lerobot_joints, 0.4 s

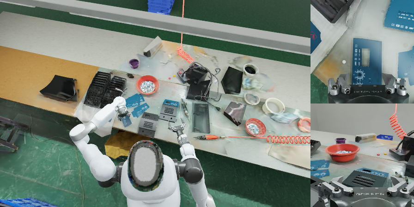R joints -105 72 31 128 12 -14 -1, 422 -215 154, 95 16 -27, 17 -98 2, 102. L joints 5 -47 49 -80 -157 26 -79, 503 221 24, -1 3 -100, 41 -91 -3, 75. Camera -82 -32 1408, 47 -2 -88, -6 -100 -1
{"right_j1.pos": -104.9, "right_j2.pos": 71.6, "right_j3.pos": 30.9, "right_j4.pos": 127.7, "right_j5.pos": 12.2, "right_j6.pos": -14.4, "right_j7.pos": -1.5, "right_grip.pos": 100, "left_j1.pos": 5.4, "left_j2.pos": -47.0, "left_j3.pos": 49.1, "left_j4.pos": -80.4, "left_j5.pos": -156.6, "left_j6.pos": 25.6, "left_j7.pos": -79.5, "left_grip.pos": 73}

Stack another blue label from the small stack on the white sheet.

{"right_j1.pos": -104.9, "right_j2.pos": 71.6, "right_j3.pos": 30.9, "right_j4.pos": 127.7, "right_j5.pos": 12.2, "right_j6.pos": -14.4, "right_j7.pos": -1.5, "right_grip.pos": 100, "left_j1.pos": 5.6, "left_j2.pos": -47.5, "left_j3.pos": 50.0, "left_j4.pos": -79.3, "left_j5.pos": -155.9, "left_j6.pos": 26.9, "left_j7.pos": -77.7, "left_grip.pos": 74}
